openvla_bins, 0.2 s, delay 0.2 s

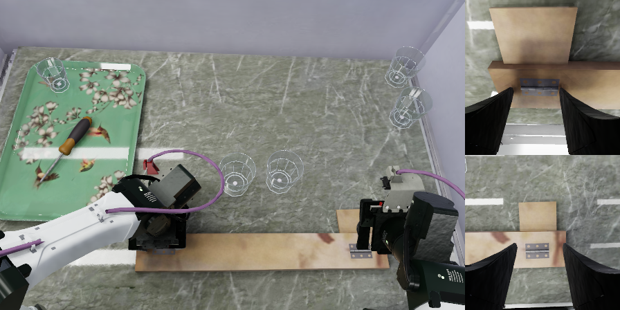R 292 145 780, -1 -29 96, 100 -1 0, 62. L -153 190 818, -6 29 95, 100 0 6, 61. Camera 856, 6 -45 -89

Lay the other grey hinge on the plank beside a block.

128 128 128 128 128 128 183 131 120 117 138 137 125 181
